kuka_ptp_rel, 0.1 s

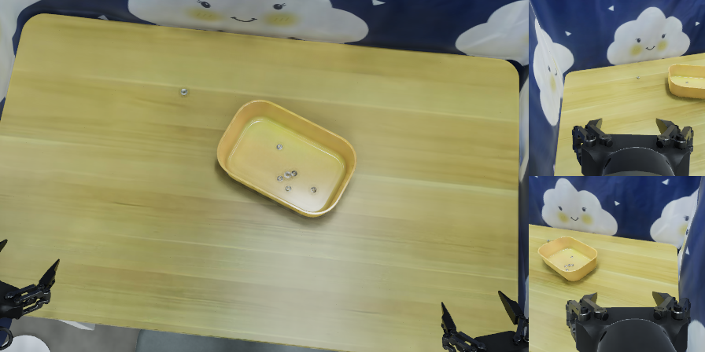R joints 41 -59 -105 137 42 -18 -18, 295 -336 216, 77 24 -59, 30 -95 1, 89. L joints 118 -70 -73 -136 -24 33 31, 291 339 221, 79 -19 -59, -24 -97 0, 89. Camera 114 -41 1333, 29 3 -96, 11 -99 0

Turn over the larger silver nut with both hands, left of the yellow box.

R: PTP_REL {A1 -2.79, A2 2.45, A3 1.86, A4 -0.75, A5 1.46, A6 1.55, A7 -0.53}
